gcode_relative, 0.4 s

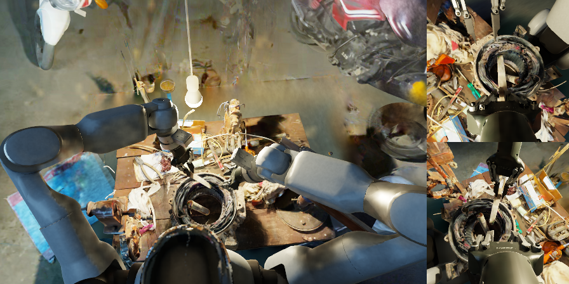R 331 -85 282, 18 42 -89, 91 -41 -1, 41. L 372 28 239, -27 -27 -92, -80 60 6, 16. Camera -2 -31 1217, 46 -2 -89, -2 -100 2

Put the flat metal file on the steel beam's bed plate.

T1 G91 G1 X6.8 Y-16.0 Z14.9 A-1.1 B-0.1 C-3.0 S41.8
T2 G91 G1 X7.6 Y-46.3 Z2.7 A1.3 B-1.1 C7.7 S0.0
